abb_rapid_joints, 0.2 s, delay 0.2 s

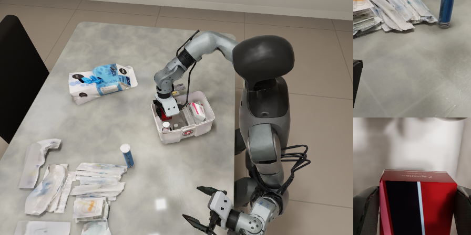R joints -113 -39 119 22 41 -3 54, 313 -65 63, -6 17 -98, 86 51 4, 42. L joints 11 19 78 -42 -22 49 -82, 158 287 172, 91 -32 -28, -33 -94 -2, 82. Camera 162 513 908, 10 -56 -82, -98 -18 0
T_ROB_R: MoveAbsJ [-112.7,-39.2,119.2,21.9,41.3,-2.6,54.0], vmax, fine, tool0;
T_ROB_R: g_MoveTo 41.5;
T_ROB_L: MoveAbsJ [10.9,18.9,78.5,-42.0,-21.8,49.3,-81.8], vmax, fine, tool0;
T_ROB_L: g_MoveTo 81.8;

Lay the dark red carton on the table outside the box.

T_ROB_R: MoveAbsJ [-125.5,-50.9,117.7,14.8,42.9,-7.3,67.0], vmax, fine, tool0;
T_ROB_R: g_MoveTo 34.8;
